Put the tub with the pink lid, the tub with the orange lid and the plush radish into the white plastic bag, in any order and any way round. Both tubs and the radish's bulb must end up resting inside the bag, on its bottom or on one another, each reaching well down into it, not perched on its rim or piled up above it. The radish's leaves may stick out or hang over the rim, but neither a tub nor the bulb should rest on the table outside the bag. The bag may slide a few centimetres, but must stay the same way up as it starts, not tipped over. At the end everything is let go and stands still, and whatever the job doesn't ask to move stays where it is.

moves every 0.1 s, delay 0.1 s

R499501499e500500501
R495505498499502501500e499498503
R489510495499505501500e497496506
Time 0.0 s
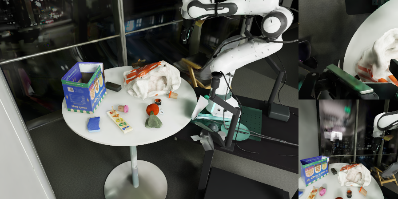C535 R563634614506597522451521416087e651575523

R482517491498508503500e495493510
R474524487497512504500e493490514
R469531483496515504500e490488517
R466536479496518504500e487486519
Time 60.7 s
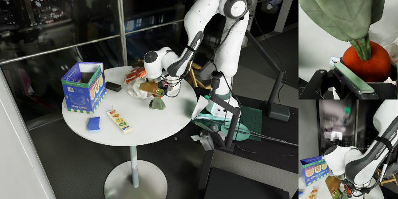C535 R514694550512590543409492542072e596559546

R499502499
R498502498
R498502498
R498502498
R498502499
R498502499
R498502499
R498502499
R498501499
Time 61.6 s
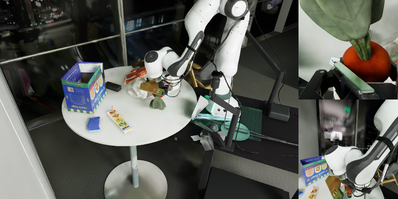C535 R514694550512590543409493542072e596559546

R498501499
R498500499
hold
hold
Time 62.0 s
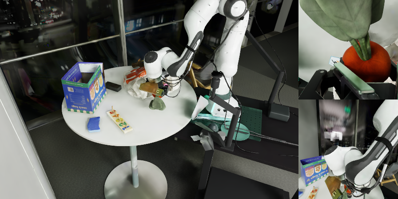C535 R514694550513590542409493542072e595560546

hold
R505498512500500501490
R510496523498499502490
R515495533497498504490
R519493540495497505490
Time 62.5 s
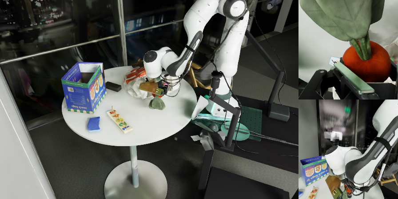C535 R514695552513590541410493542072e596559546

R523491542495497507490
R524490541494496508490
R522491540494496508490
R520494539493496508490
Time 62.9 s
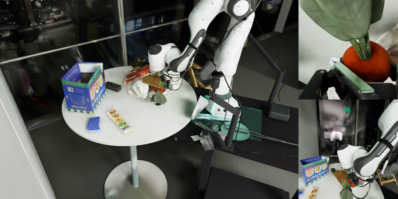C535 R517694564508593536409491541072e604558547

R515498537493496508490
R510503535494496507490
R503509532494496507490
R498513530495496506490
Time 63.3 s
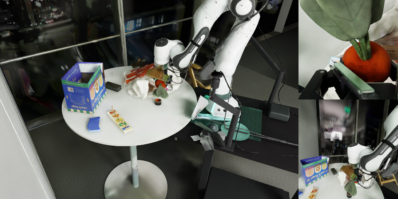C535 R519694577500596529409488540072e610558548

R499512522497496505490
R498516519498496503490
R498517515499496502490
R498518514499496501490
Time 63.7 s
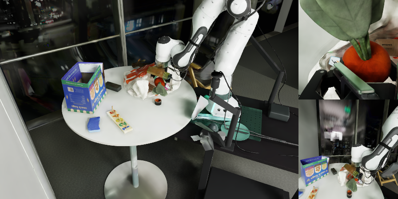C535 R517697583495597525410485540072e608558550

R498516512500497501490
R498514511
R497512509
R497511508
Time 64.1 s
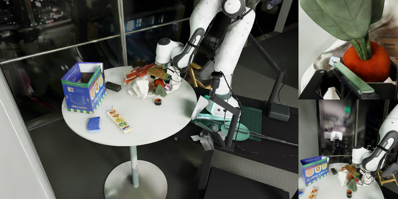C535 R517701586494597524409485539072e604558553

R496510508
R497510508
R497510507
R498508505
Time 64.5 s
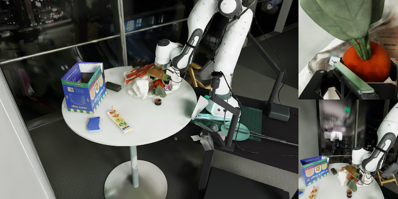C535 R516703588494597524409485538072e600559554

R499505503
R500503502
R500502502
R500501502
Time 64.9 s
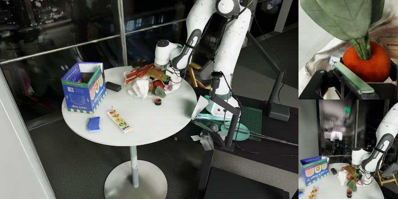C535 R516705588494597524409485538072e598559555

R500501502
hold
hold
hold
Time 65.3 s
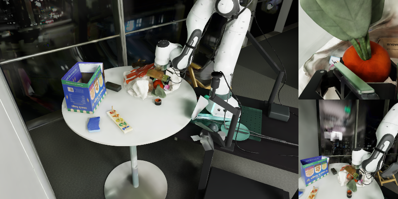C535 R516705589493597525409484538072e598559555

hold
hold
hold
R501501499500500500516
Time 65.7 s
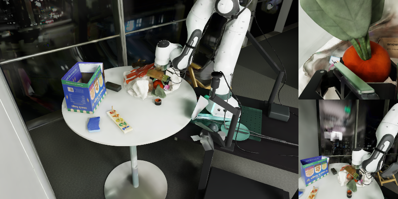C535 R515705589493597525409484538072e598559555

R501501499500500500516
R501501499500500500516
R501500499500500500510
R503485495
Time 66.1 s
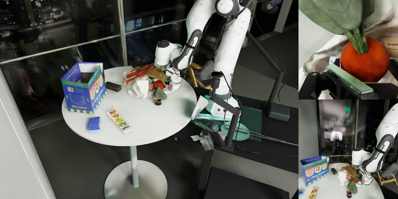C535 R515705589493597525409484538087e598559555

R504469491
R507455485
R511444480
R516440474
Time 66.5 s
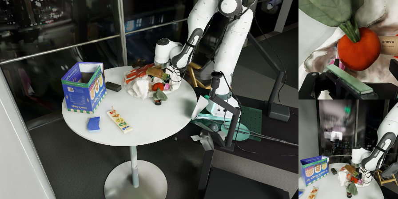C535 R515700588493596525409483539087e603559553

R520440471
R523444468
R525447467
R524455469498498499500
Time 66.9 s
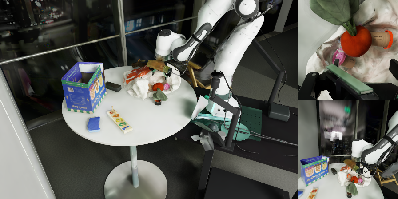C535 R516684583493596527410482539087e620559548

R523462471497498498500
R519475478497498498500
R515486483497498498500
R512494487497498498500
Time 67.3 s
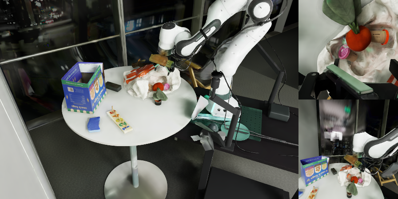C535 R520673578492596527410481538087e633561546

R510498488497498497500
R509499488497498497500
R508498489497498497500
R507497490498499498500
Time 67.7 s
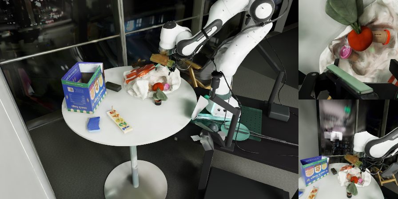C535 R521673576493596526409483538087e635562545

R504497494
R502497497
hold
hold
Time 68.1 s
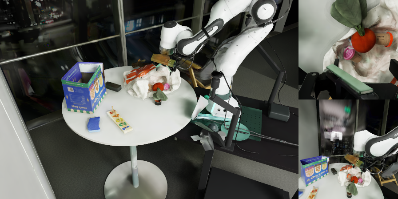C535 R522672574493597525409484537087e636563545

hold
hold
hold
hold
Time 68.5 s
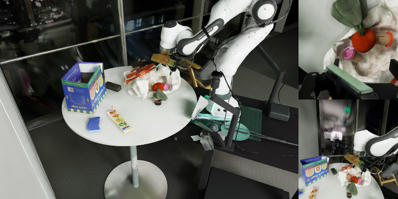C535 R523672574493597525409484537087e636563545

hold
hold
hold
hold
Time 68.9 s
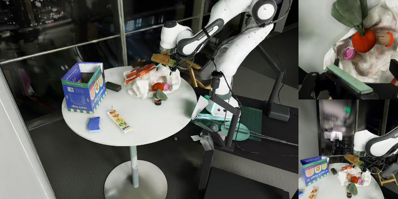C535 R523672574493597525409484537087e636563545

hold
hold
hold
hold
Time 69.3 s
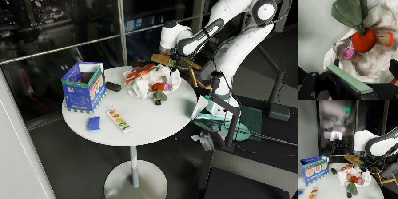C535 R523672574493597525409484537087e636563545

done
